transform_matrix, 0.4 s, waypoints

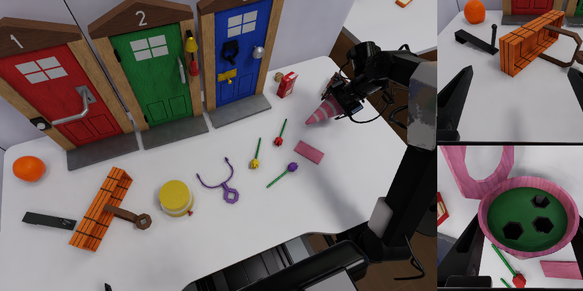R 399 -431 56, 28 3 -96, -93 -23 -28, 68. L 125 337 107, 100 4 -7, 4 -100 -2, 94. Camera 66 70 677, 46 -16 -88, -34 -94 0
right matrix: 0.226 -0.932 0.282 0.399 -0.973 -0.228 0.027 -0.431 0.039 -0.281 -0.959 0.056; gripper: 0.068
left matrix: 0.067 0.044 0.997 0.125 -0.013 -0.999 0.045 0.337 0.998 -0.016 -0.066 0.107; gripper: 0.094

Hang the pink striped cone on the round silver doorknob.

right matrix: 0.264 -0.866 0.425 0.422 -0.865 -0.407 -0.292 -0.366 0.426 -0.291 -0.857 0.107; gripper: 0.027
